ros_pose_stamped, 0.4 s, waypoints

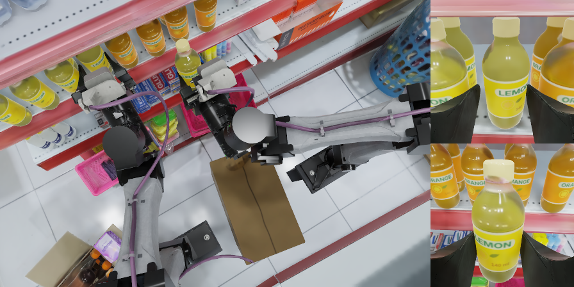R 327 24 742, 100 0 9, -1 -100 2, 46. L 434 185 751, 95 -1 32, -1 -100 0, 53. Camera 78 109 1229, 18 -11 -98, -50 -87 0
right_pose: {position: {x: 0.3268, y: 0.0240, z: 0.7415}, orientation: {x: 0.676, y: 0.004, z: 0.737, w: 0.008}}
right_gripper: {position: 0.0455}
left_pose: {position: {x: 0.4338, y: 0.1855, z: 0.7505}, orientation: {x: 0.584, y: -0.003, z: 0.812, w: 0.001}}
left_gripper: {position: 0.0529}

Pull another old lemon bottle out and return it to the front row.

right_pose: {position: {x: 0.3268, y: 0.0240, z: 0.7415}, orientation: {x: 0.676, y: 0.004, z: 0.737, w: 0.007}}
right_gripper: {position: 0.0000}
left_pose: {position: {x: 0.3987, y: 0.1834, z: 0.7432}, orientation: {x: 0.593, y: -0.001, z: 0.805, w: 0.002}}
left_gripper: {position: 0.0525}
